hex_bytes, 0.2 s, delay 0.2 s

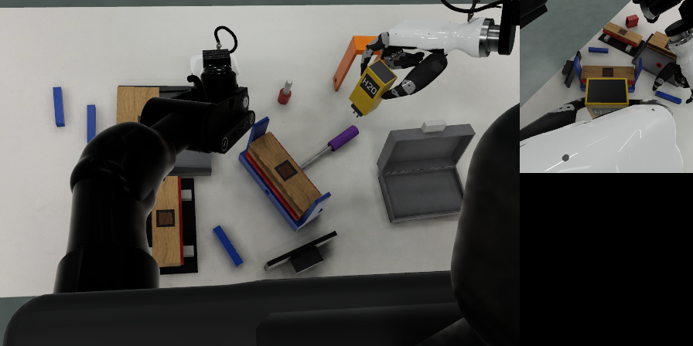R 274 657 447, -59 65 -48, -63 0 78, 39, tips -36 115 223, -30 170 204, -40 120 159, -60 125 150, -80 130 142. L 78 859 538, 50 86 8, -27 6 96, 88, tips 34 88 227, 23 195 200, 41 123 159, 61 128 151, 82 134 144. Camera 879, 13 91 40, 99 -14 0

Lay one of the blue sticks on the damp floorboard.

800800800800800800FFF8008008008008008008008008008008008008008008008017FB8028057FE7FF7C580987880282B799833800800800800800800800800800
